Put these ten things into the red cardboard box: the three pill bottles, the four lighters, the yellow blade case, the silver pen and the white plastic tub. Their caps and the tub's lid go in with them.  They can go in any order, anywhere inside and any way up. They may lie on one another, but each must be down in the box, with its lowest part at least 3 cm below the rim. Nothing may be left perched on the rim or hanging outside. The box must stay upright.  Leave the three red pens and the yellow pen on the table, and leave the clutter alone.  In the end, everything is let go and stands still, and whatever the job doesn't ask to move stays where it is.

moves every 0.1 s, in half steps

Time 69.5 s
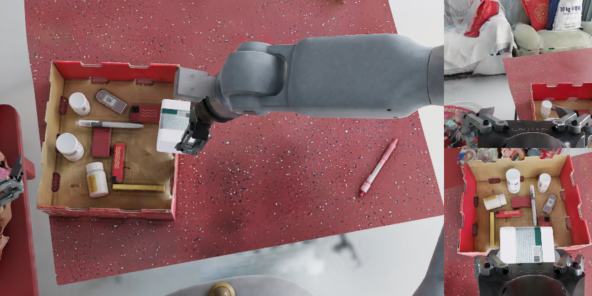C576 R473785328459591502507501600082e584672314 L402763314505556582600500493101e397717161

R386534468502490501490e386516535
R409564475500490500490
R458596487
R488606497
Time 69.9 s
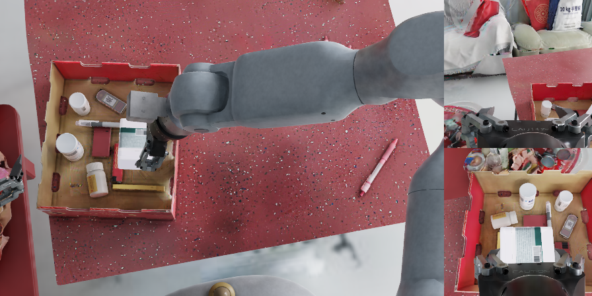C576 R458798323458591499501501600082e566678318 L402763314505556582600500493101e397717161

R507596503e470546500
R504576500e472536499
R501548503
R502534501
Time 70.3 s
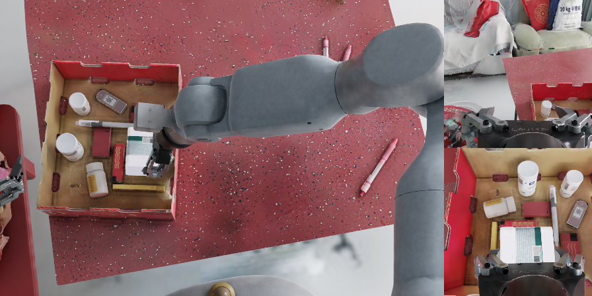C576 R458811324458591499502501600082e562686318 L402763314505556582600500493101e397717161

R499514502502500501514
R500506500500500500511
R501502498500500500509
hold
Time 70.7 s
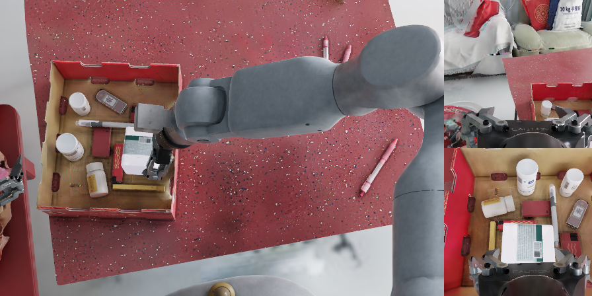C576 R458812324458591500502501600091e562686318 L402763314505556582600500493101e397717161

hold
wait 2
R503484499
R503468499
R516426504
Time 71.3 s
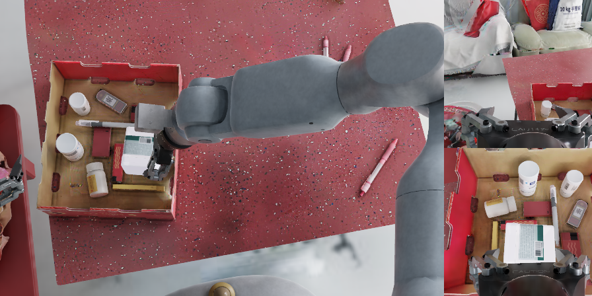C576 R460808323458591499502501600091e564683318 L402763314505556582600500493101e397717161

R529396503
R540396503502500501510
R545412497500498500510
R536442496500498500507e528430490
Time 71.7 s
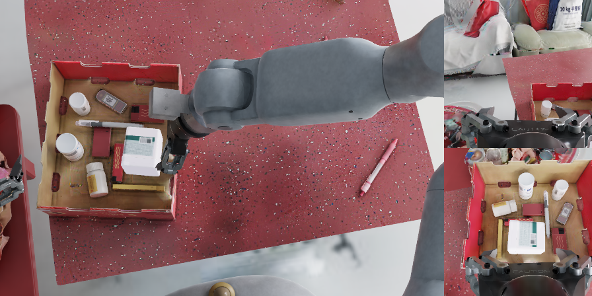C576 R467790323458591500502501600100e574671317 L402763314505556582600500493101e397717161

R524462499e507438494
R515484500
R504494502
R502498501
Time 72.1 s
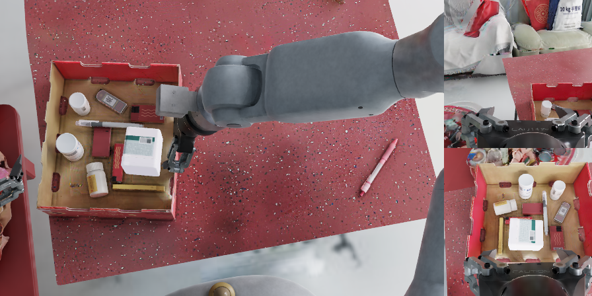C576 R470787323458591500501501600101e575664316 L402763314505556582600500493101e397717161

hold
hold
hold
hold
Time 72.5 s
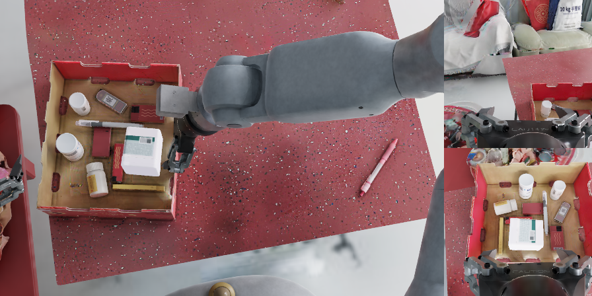C576 R470787323458591500501501600101e575664316 L402763314505556582600500493101e397717161

hold
hold
hold
hold
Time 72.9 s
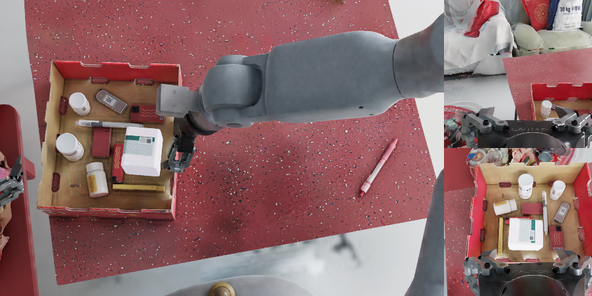C576 R470787323458591500501501600101e575664316 L402763314505556582600500493101e397717161

hold
hold
hold
hold
